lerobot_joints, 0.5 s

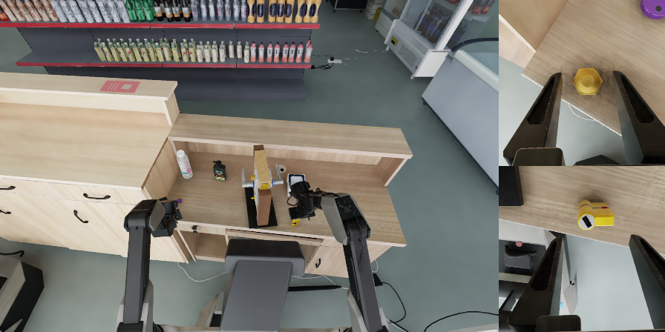R joints 19 132 -89 24 -5 7, 430 -200 100, 25 4 -97, 16 -99 0, 49. L joints 4 146 -59 -48 17 -16, 477 403 20, 64 33 -70, 45 -89 -1, 37. Camera -59 5 1013, 65 1 -76, 1 -100 0
{"right_j1.pos": 18.7, "right_j2.pos": 132.1, "right_j3.pos": -88.5, "right_j4.pos": 24.4, "right_j5.pos": -5.4, "right_j6.pos": 7.0, "right_grip.pos": 47, "left_j1.pos": 3.8, "left_j2.pos": 145.8, "left_j3.pos": -59.0, "left_j4.pos": -47.7, "left_j5.pos": 17.2, "left_j6.pos": -15.7, "left_grip.pos": 36}

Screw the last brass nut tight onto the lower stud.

{"right_j1.pos": 18.7, "right_j2.pos": 132.1, "right_j3.pos": -88.5, "right_j4.pos": 24.4, "right_j5.pos": -5.4, "right_j6.pos": 7.0, "right_grip.pos": 47, "left_j1.pos": 3.8, "left_j2.pos": 146.3, "left_j3.pos": -59.8, "left_j4.pos": -47.4, "left_j5.pos": 17.2, "left_j6.pos": -15.7, "left_grip.pos": 17}
